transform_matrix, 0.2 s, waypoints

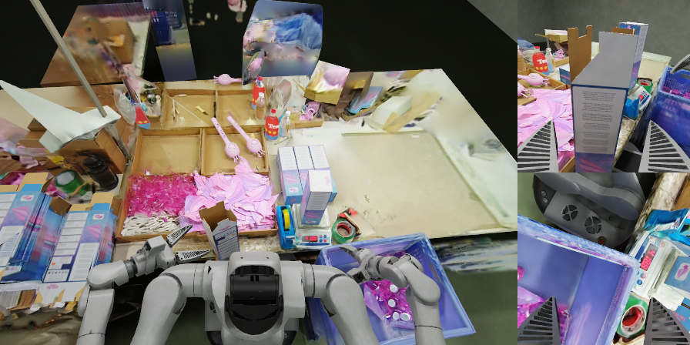R 152 -393 176, 36 11 -93, 80 48 37, 119. L 199 213 280, 54 -74 -40, -79 -61 7, 119. Camera -173 9 1280, 56 -2 -82, 0 -100 3
right matrix: -0.484 0.798 0.359 0.152 0.871 0.480 0.108 -0.393 -0.086 0.365 -0.927 0.176; gripper: 0.119
left matrix: 0.294 -0.789 0.540 0.199 -0.275 -0.611 -0.742 0.213 0.915 0.070 -0.397 0.280; gripper: 0.119

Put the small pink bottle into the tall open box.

right matrix: -0.483 0.797 0.362 0.153 0.872 0.478 0.110 -0.394 -0.085 0.369 -0.925 0.177
left matrix: 0.148 -0.802 0.578 0.234 -0.182 -0.597 -0.782 0.178 0.972 0.011 -0.234 0.280
